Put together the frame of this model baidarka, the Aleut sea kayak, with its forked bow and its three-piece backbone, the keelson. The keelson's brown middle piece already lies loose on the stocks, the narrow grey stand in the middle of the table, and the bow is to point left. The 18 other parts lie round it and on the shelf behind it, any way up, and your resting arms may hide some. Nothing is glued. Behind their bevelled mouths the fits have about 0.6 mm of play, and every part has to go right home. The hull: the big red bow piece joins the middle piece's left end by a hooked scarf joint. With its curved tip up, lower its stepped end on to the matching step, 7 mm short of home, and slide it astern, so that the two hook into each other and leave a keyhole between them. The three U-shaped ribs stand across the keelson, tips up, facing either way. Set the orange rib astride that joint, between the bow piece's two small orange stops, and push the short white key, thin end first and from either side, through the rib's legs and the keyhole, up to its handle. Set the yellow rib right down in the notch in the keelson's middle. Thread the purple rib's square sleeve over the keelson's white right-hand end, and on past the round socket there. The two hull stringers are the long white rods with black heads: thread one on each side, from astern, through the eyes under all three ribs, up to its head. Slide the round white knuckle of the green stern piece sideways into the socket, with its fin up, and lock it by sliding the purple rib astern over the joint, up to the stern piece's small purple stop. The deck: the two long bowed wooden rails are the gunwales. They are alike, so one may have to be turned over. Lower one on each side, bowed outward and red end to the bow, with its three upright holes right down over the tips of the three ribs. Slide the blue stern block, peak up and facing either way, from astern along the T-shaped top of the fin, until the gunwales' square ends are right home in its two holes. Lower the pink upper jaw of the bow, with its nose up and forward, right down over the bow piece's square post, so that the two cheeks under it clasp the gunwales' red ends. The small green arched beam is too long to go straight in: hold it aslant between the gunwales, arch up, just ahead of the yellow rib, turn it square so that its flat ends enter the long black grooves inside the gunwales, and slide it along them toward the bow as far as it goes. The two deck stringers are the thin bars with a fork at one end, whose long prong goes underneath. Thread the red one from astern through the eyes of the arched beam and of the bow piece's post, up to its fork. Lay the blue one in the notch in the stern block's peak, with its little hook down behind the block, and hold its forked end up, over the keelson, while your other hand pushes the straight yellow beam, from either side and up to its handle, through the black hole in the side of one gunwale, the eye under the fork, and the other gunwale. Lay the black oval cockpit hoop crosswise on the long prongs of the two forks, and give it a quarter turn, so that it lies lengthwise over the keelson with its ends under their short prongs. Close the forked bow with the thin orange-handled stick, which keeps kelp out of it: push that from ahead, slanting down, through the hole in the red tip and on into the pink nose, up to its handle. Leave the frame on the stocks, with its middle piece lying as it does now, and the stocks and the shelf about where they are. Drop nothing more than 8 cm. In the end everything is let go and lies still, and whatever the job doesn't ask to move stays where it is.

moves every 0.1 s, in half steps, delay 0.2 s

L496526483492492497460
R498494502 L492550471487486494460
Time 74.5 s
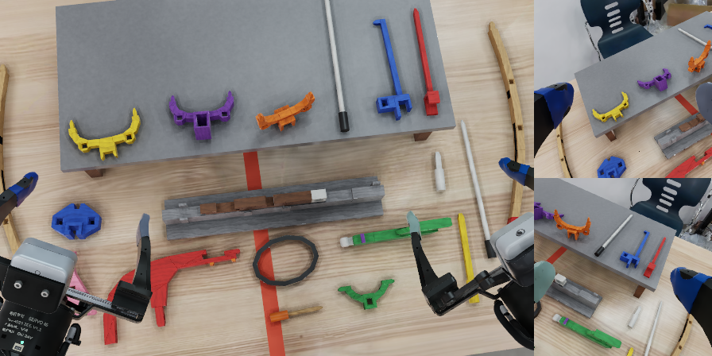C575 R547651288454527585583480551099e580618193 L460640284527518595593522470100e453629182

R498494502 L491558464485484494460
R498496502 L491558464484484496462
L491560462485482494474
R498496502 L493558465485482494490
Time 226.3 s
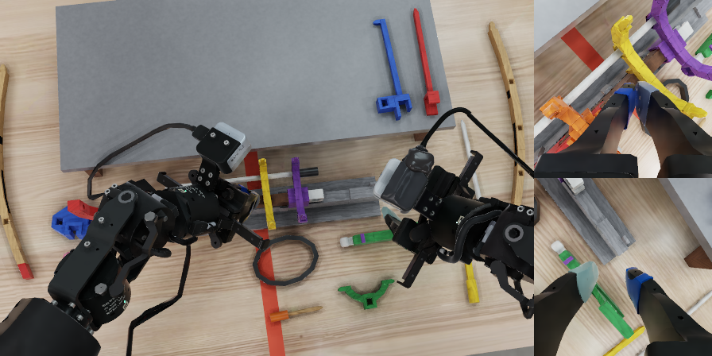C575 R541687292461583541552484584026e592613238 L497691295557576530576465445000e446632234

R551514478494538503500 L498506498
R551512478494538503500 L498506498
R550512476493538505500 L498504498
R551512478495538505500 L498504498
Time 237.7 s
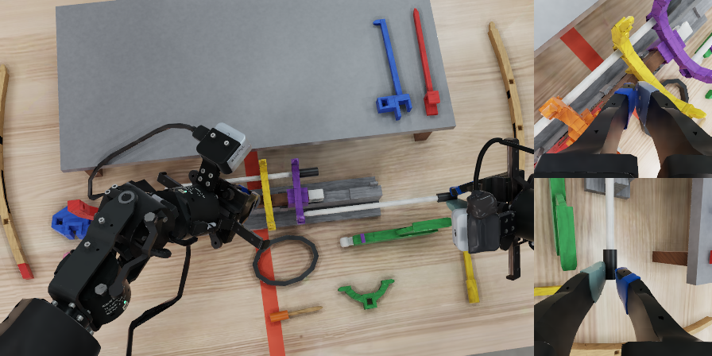C575 R559692297447577536488451586010e590616235 L497691295557576530576465445000e446632234

R480500495
R480498495
R483500494 L500504500
R483500494
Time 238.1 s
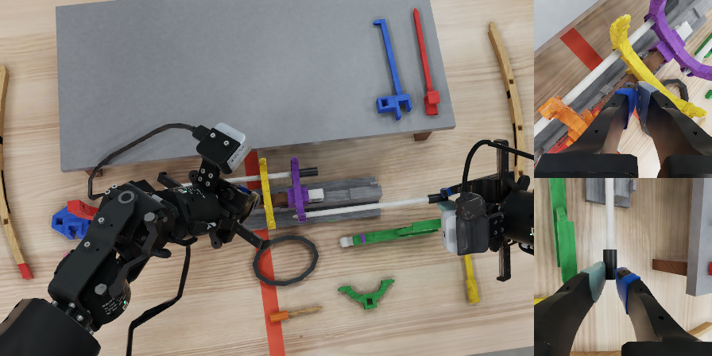C575 R555692296447576536488451586010e590617235 L497691295557576531576465445000e446632234

R483500494501500504491
R483500494 L498502500
R483500494
R483500494 L498500500
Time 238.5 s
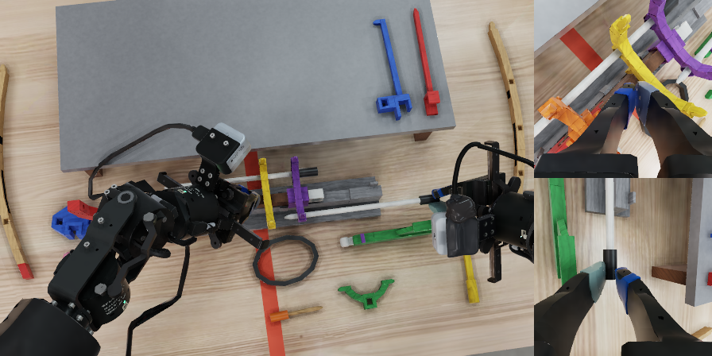C575 R553692296446576537488450586010e590617234 L497691295557576531576465445000e446632234

R489500494
R495500495
R497500496
R497500496 L500502500
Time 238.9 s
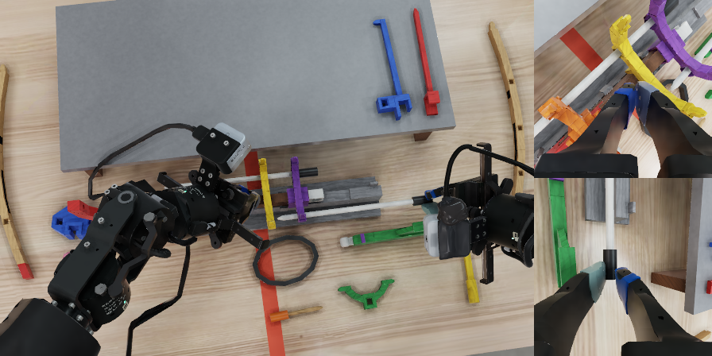C575 R551692296446576537488450586010e590618234 L497691295557576530576465445000e446632234

R497500496
R497500496
L500504500
L500504500
L498504500
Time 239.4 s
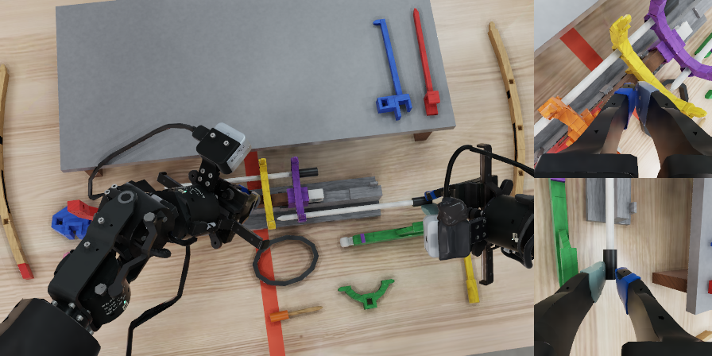C575 R551692295446576537489450586011e590618234 L497691295557576530576465445000e446632234

R492500499500500500508 L498502500
R486500498
R482500498 L498500500
R494502499
R496502501
R494502501
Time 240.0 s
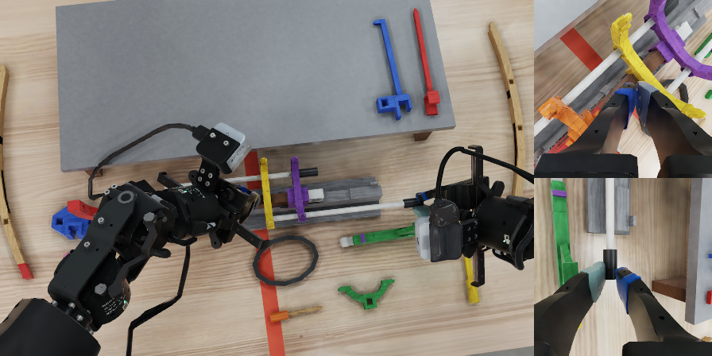C575 R548691295445575537489450586011e589618234 L497691295557576530576465445000e446632234

R488502500
R492502501 L500502500
R492502501
R492502501
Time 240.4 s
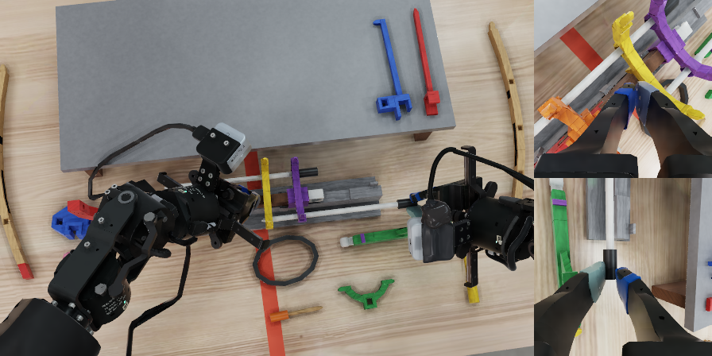C575 R546691294445575537489450586011e589619234 L497691295557576530576465445000e446632234

R490502501
R494502501498500498500 L500504500
R492502501
R492502501 L498502500
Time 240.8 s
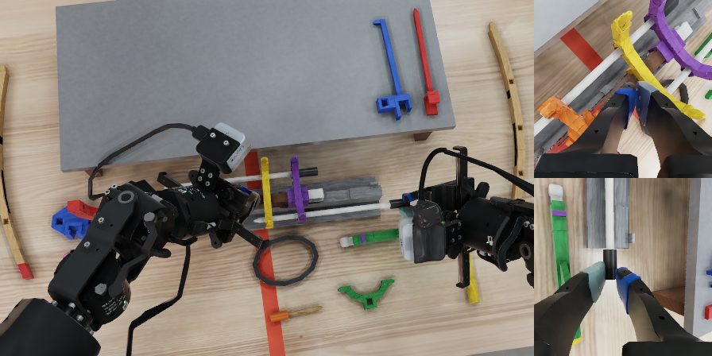C575 R543691294445575536489450586011e588620234 L497691295557576531576465445000e446632234

R488500500 L496500499
R494500501 L496498499
R492502501 L500496500
R492502501501502496500 L500496500
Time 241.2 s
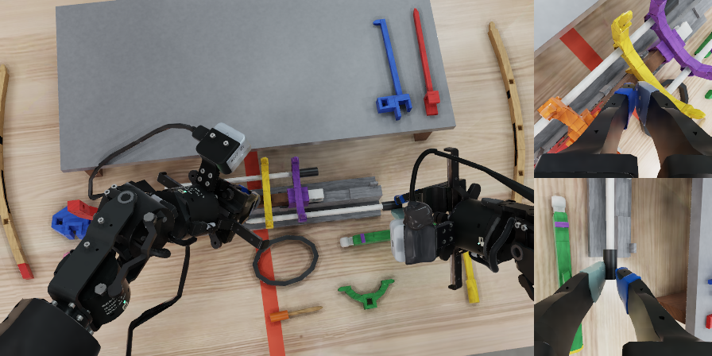C575 R541691294445575536489451586011e588620234 L497691295557576530576465445000e446632234

R488502500
R492500503 L500498502
R494500503 L500500502
R492500503 L500502502
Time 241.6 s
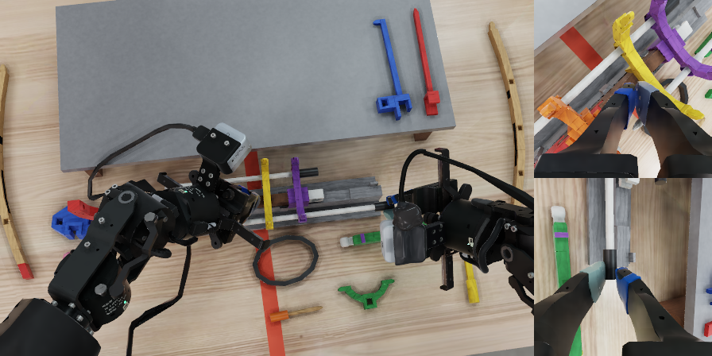C575 R538691293445576536488451586011e587621234 L497691294557577530576465445000e446632234

R488500502
R492500503 L500500500
R494502503
R492502501499500496500 L500498500
